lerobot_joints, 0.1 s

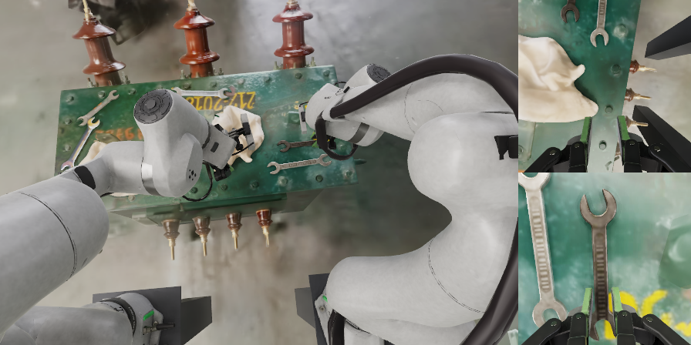R joints -31 21 28 -140 14 156 -108, 479 -275 19, -1 26 -96, 100 4 0, 25. L joints -8 -10 -30 -149 -30 149 67, 368 1 171, 5 -26 -96, -98 -21 0, 33. Camera 62 -59 966, 32 -3 -95, -8 -100 0
{"right_j1.pos": -31.1, "right_j2.pos": 20.6, "right_j3.pos": 28.4, "right_j4.pos": -140.0, "right_j5.pos": 14.0, "right_j6.pos": 155.9, "right_j7.pos": -107.5, "right_grip.pos": 28, "left_j1.pos": -7.6, "left_j2.pos": -10.3, "left_j3.pos": -30.0, "left_j4.pos": -149.1, "left_j5.pos": -29.9, "left_j6.pos": 148.6, "left_j7.pos": 66.9, "left_grip.pos": 37}

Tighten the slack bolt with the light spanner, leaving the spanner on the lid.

{"right_j1.pos": -32.0, "right_j2.pos": 18.8, "right_j3.pos": 29.2, "right_j4.pos": -140.1, "right_j5.pos": 14.9, "right_j6.pos": 153.8, "right_j7.pos": -107.9, "right_grip.pos": 37, "left_j1.pos": -7.5, "left_j2.pos": -10.3, "left_j3.pos": -30.1, "left_j4.pos": -149.1, "left_j5.pos": -29.9, "left_j6.pos": 148.6, "left_j7.pos": 66.9, "left_grip.pos": 37}
